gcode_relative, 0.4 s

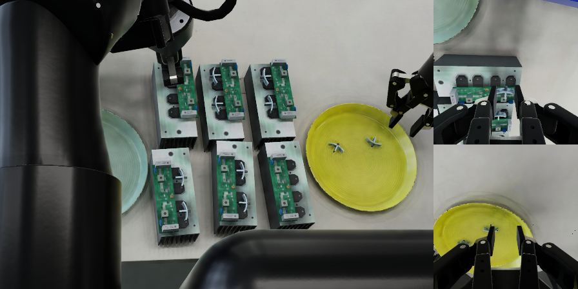R 384 -271 54, -16 8 -98, -42 -91 -1, 34. L 455 110 95, 13 -16 -98, 98 14 11, 26. Camera -4 201 850, 39 -18 -90, -6 -98 17

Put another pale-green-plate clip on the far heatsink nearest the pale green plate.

T1 G91 G1 X-5.5 Y21.3 Z-8.5 A0.0 B0.0 C0.0 S32.9
T2 G91 G1 X0.2 Y0.0 Z-8.8 A0.0 B0.0 C0.0 S0.0
